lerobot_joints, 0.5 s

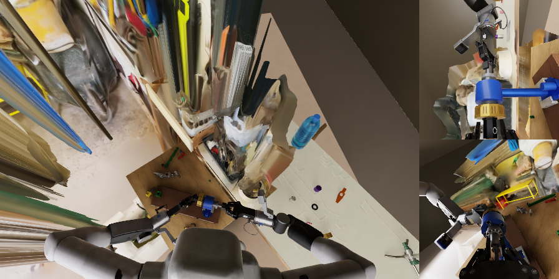R joints 23 65 -77 -100 79 -20 45, 289 -50 98, 22 98 0, 82 -18 -54, 16. L joints -45 68 110 -107 41 7 47, 318 85 99, 59 -81 -1, -1 0 -100, 36. Camera 37 12 1202, 47 2 -88, 5 -100 1
{"right_j1.pos": 23.5, "right_j2.pos": 65.0, "right_j3.pos": -76.7, "right_j4.pos": -100.1, "right_j5.pos": 78.9, "right_j6.pos": -20.4, "right_j7.pos": 44.6, "right_grip.pos": 23, "left_j1.pos": -44.6, "left_j2.pos": 67.5, "left_j3.pos": 110.0, "left_j4.pos": -107.2, "left_j5.pos": 41.0, "left_j6.pos": 6.9, "left_j7.pos": 47.3, "left_grip.pos": 51}

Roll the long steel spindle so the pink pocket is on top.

{"right_j1.pos": 14.6, "right_j2.pos": 62.3, "right_j3.pos": -64.4, "right_j4.pos": -97.4, "right_j5.pos": 15.2, "right_j6.pos": -48.9, "right_j7.pos": 12.3, "right_grip.pos": 18, "left_j1.pos": -44.6, "left_j2.pos": 67.5, "left_j3.pos": 110.0, "left_j4.pos": -107.2, "left_j5.pos": 41.0, "left_j6.pos": 6.9, "left_j7.pos": 47.3, "left_grip.pos": 51}
